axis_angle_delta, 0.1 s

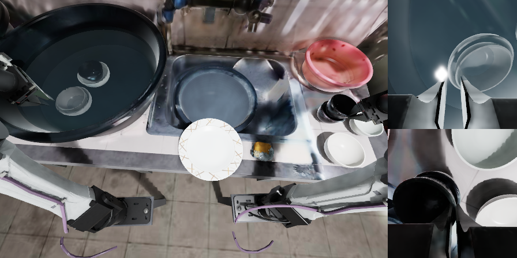R 274 -540 299, 27 -34 -90, -94 -30 -16, 5. L 348 487 299, 32 0 -95, 62 -76 21, 19. Camera 42 4 752, 39 -2 -92, -2 -100 2

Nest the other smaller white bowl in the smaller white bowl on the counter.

right position: -0.1 0.1 -0.5; rotation: 0.55 0.68 0.47 1.0; gripper: 0.0
left position: -0.7 -1.6 -1.8; rotation: -0.81 0.58 -0.08 5.4; gripper: 1.9
